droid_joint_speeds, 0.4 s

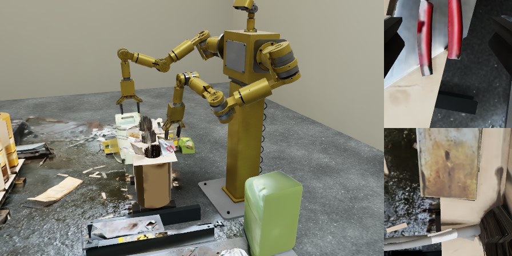R joints -33 76 98 -51 -5 113 96, 564 -371 510, -5 -7 -100, -99 15 4, 90. L joints 26 97 -19 -65 -58 78 3, 393 -36 459, 3 -35 -94, -99 -11 1, 59. Camera 896 1678 1161, -32 -88 -34, -94 34 0

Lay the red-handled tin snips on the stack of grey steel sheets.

[0.00, 0.00, 0.00, 0.00, 0.00, 0.00, 0.00, 0.00, -0.06, -0.19, -0.12, -0.39, -0.06, 0.24, -0.13, 0.35]
